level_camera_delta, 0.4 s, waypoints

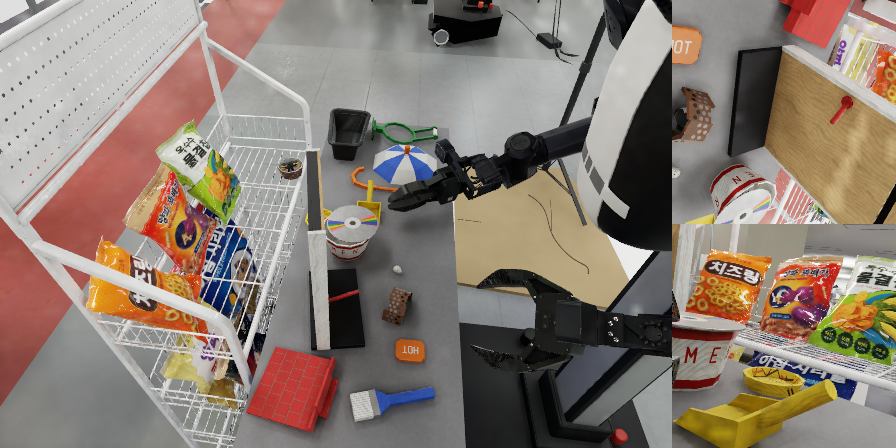R 132 694 751, -94 13 -30, 6 97 22, 24. L 210 596 375, -70 55 46, 16 -51 85, 94. Camera 763, -1 71 70, 100 1 0

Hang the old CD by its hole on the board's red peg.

R488499488485502504501 L502501501500501499500
